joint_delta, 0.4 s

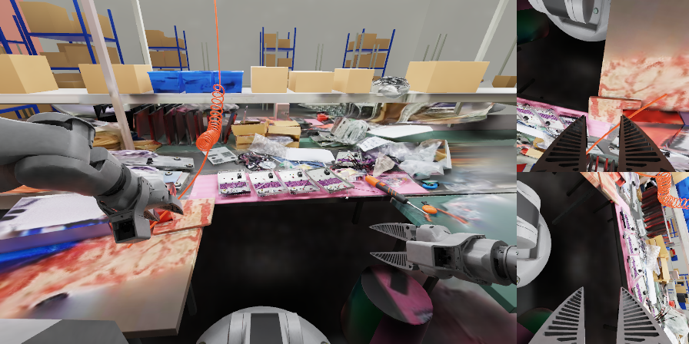R joints -138 -35 42 -145 -21 0 47, 167 -294 142, 76 31 -57, 62 -6 79, 57. L joints 141 88 -60 -139 36 -20 -65, 215 268 194, 63 -3 -78, -19 96 -19, 56. Base. Camera -242 26 557, 89 -1 -46, 0 -100 0

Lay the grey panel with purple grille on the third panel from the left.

R530385529573486596536499 L123500845492470480467501 B500500500
